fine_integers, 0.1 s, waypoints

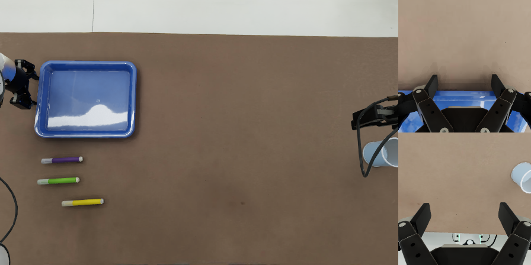R 543 -377 319, -7 3 -100, 1 -100 -3, 88. L 713 546 10, -1 0 -100, 100 0 -1, 85. Camera 444 12 865, 15 -2 -99, 0 -100 2
54297,-37675,31869,-31135,-201,1067,8758,71300,54583,980,-22182,-22135,144,8548

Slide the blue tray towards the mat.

55765,-30536,28787,-30884,285,-144,8060,72773,50293,890,-21924,-22059,-397,8457
